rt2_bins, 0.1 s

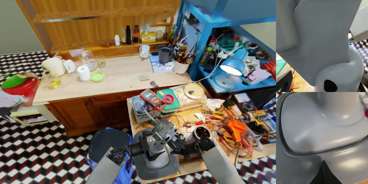R 389 -150 71, 0 71 -70, 100 1 1, 0. L 389 -49 255, 29 -96 -3, -94 -28 -22, 88. Base. Camera 160 58 929, 63 0 -78, 0 -100 0

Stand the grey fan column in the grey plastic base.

0 129 129 129 130 127 129 255 124 133 127 127 129 127 1 128 128 128
